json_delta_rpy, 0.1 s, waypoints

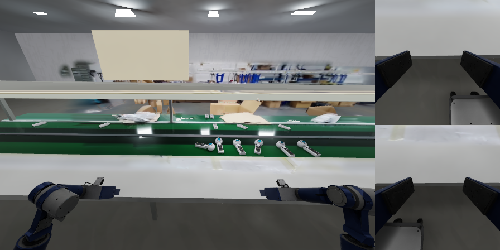R 532 -402 105, 62 -1 -78, 0 -100 1, 86. L 520 381 102, 62 0 -79, 0 -100 0, 86. Base. Camera 110 -8 648, 91 2 -42, 2 -100 0

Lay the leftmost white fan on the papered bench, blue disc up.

{"right": {"position": {"x": 0.0, "y": -0.1, "z": 0.0}, "rotation": {"roll": -0.2, "pitch": 0.0, "yaw": 0.3}}, "left": {"position": {"x": 0.0, "y": 0.0, "z": -0.1}, "rotation": {"roll": 0.3, "pitch": 0.2, "yaw": 0.1}}, "base": {"forward": 14.5, "left": -2.6, "turn_left": 0.9}}
